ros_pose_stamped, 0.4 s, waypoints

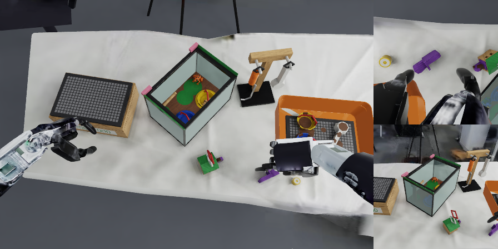R 323 -211 63, -3 29 -96, -3 96 29, 67, tips 19 -18 149, 14 66 149, 0 30 93, -13 21 91, -33 33 92. L 334 236 108, 20 -74 -64, 96 26 0, 33, tips 19 9 148, 29 64 138, 28 31 78, 40 30 74, 52 31 72. Camera 143 -19 770, 37 5 -93, 12 -99 0
right_pose: {position: {x: 0.3225, y: -0.2111, z: 0.0625}, orientation: {x: 0.015, y: -0.989, z: -0.146, w: 0.014}}
right_gripper: {position: 0.0670}
right_thumb: {thumb_x: 0.0195, thumb_y: -0.0181, thumb_z: 0.1489}
right_index: {index_x: 0.0142, index_y: 0.0659, index_z: 0.1485}
right_middle: {middle_x: -0.0002, middle_y: 0.0298, middle_z: 0.0927}
right_ring: {ring_x: -0.0132, ring_y: 0.0206, ring_z: 0.0911}
right_little: {little_x: -0.0334, little_y: 0.0327, little_z: 0.0923}
left_pose: {position: {x: 0.3339, y: 0.2364, z: 0.1081}, orientation: {x: 0.550, y: 0.720, z: -0.255, w: 0.337}}
left_gripper: {position: 0.0332}
left_thumb: {thumb_x: 0.0186, thumb_y: 0.0092, thumb_z: 0.1479}
left_index: {index_x: 0.0292, index_y: 0.0640, index_z: 0.1376}
left_middle: {middle_x: 0.0281, middle_y: 0.0314, middle_z: 0.0784}
left_ring: {ring_x: 0.0398, ring_y: 0.0302, ring_z: 0.0744}
left_little: {little_x: 0.0516, little_y: 0.0315, little_z: 0.0723}

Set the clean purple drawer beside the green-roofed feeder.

right_pose: {position: {x: 0.3165, y: -0.2139, z: 0.0441}, orientation: {x: 0.220, y: -0.974, z: -0.015, w: -0.044}}
right_gripper: {position: 0.0723}
right_thumb: {thumb_x: 0.0195, thumb_y: -0.0176, thumb_z: 0.1489}
right_index: {index_x: 0.0141, index_y: 0.0651, index_z: 0.1485}
left_pose: {position: {x: 0.3339, y: 0.2366, z: 0.1081}, orientation: {x: 0.550, y: 0.720, z: -0.255, w: 0.337}}
left_gripper: {position: 0.0362}
left_thumb: {thumb_x: 0.0185, thumb_y: 0.0097, thumb_z: 0.1478}
left_index: {index_x: 0.0292, index_y: 0.0639, index_z: 0.1376}
